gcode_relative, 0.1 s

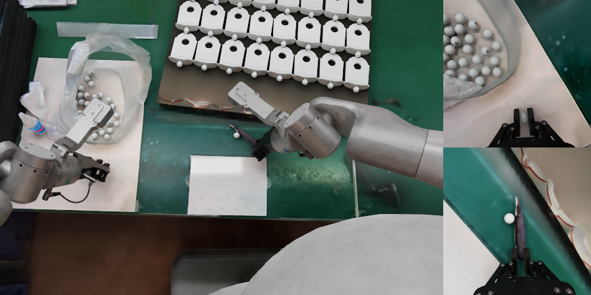R 402 -12 15, 23 28 -93, 76 -64 0, 9. L 353 341 31, 31 -18 -93, -50 -87 0, 11. Camera 109 78 905, 31 0 -95, -2 -100 0

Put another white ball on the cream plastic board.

T1 G91 G1 X0.3 Y0.8 Z-0.1 A0.0 B0.0 C0.0 S0.0
T2 G91 G1 X-1.4 Y1.3 Z-1.6 A-0.1 B0.2 C-0.5 S0.0
